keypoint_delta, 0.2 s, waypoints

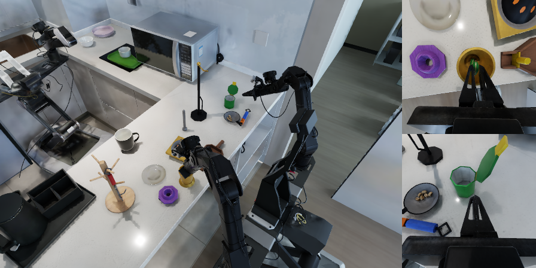R 268 910 1184, -86 45 24, 28 3 96, 0. L -58 903 628, -30 88 37, 70 -5 71, 10. Camera 996, 1 73 69, 100 -1 0

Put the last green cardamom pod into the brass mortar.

R504482527496495488494495488 L500500500497500497503500503
